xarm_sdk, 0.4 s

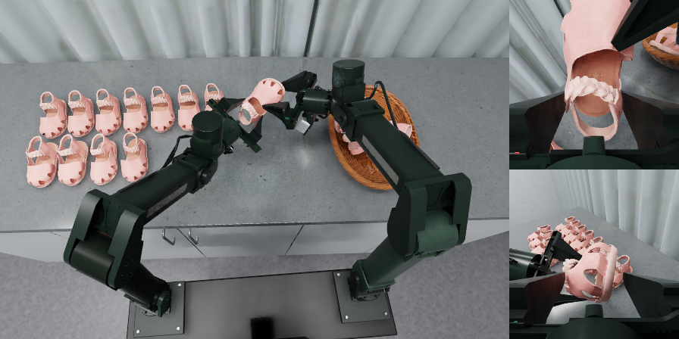R 434 -59 237, 41 85 -32, 87 -47 -14, 73. L 435 -8 188, 76 -60 -25, -65 -66 -38, 59. Camera -23 17 823, 41 -3 -91, -7 -100 0
right.set_servo_cartesian([434.4, -58.9, 237.4, -156.8, -69.7, 39.6])
right.set_gripper_position(743)
left.set_servo_cartesian([434.8, -7.6, 188.0, -123.0, -63.1, -98.4])
left.set_gripper_position(594)

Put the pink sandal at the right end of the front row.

right.set_servo_cartesian([412.9, -102.2, 242.5, -173.3, -66.6, 57.4])
right.set_gripper_position(753)
left.set_servo_cartesian([432.9, 30.8, 176.0, -126.1, -50.6, -109.9])
left.set_gripper_position(530)
